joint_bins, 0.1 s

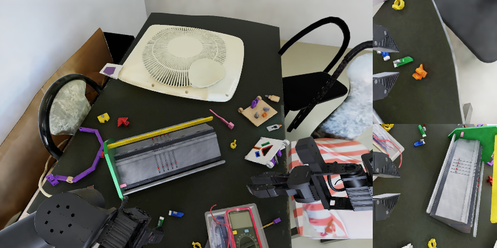R joints 9 -59 -15 -141 -100 70 -13, 330 -152 127, 32 59 -74, 66 -70 -27, 29. L joints -52 66 -60 -138 -41 -60 -73, 264 164 67, 22 -23 -95, 64 76 -3, 36. Camera 142 78 750, 57 -8 -82, -13 -99 0

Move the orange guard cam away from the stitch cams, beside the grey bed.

128 128 125 130 132 129 132 71 128 128 129 128 127 124 130 85
